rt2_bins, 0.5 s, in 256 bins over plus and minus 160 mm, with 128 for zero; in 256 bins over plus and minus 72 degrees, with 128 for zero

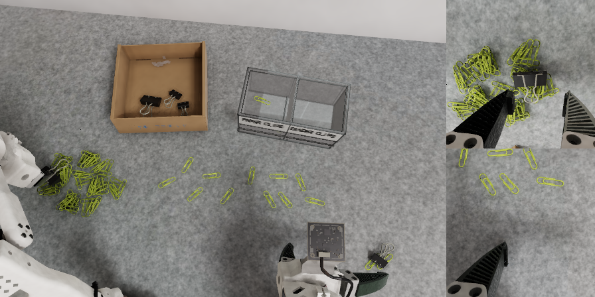R 119 -118 37, 49 3 -87, 3 -100 -2, 111. L 195 286 59, -1 1 -100, 57 82 0, 42. Camera 113 -19 497, 31 6 -95, 10 -99 -3

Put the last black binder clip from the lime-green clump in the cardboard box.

0 128 128 128 128 128 128 0 129 124 118 128 128 132 159
